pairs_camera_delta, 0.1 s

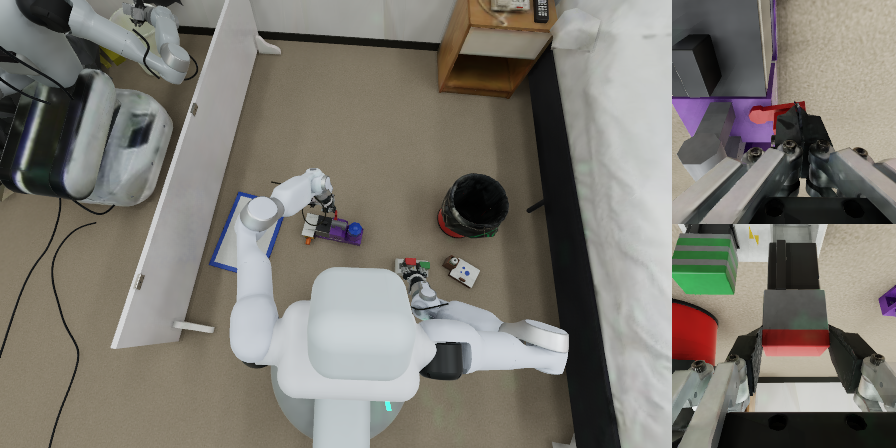R 321 167 1358, 3 -41 91, -100 -6 0, 46. L -9 -56 1471, 26 37 89, 23 -92 31, 0. Camera 1491, 0 -32 -95

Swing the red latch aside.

R: rotation rx=-0.1 ry=+0.0 rz=+0.1 grip=-45 | L: position x=+5 y=-1 z=-7 rotation rx=-0.3 ry=+0.3 rz=-0.4
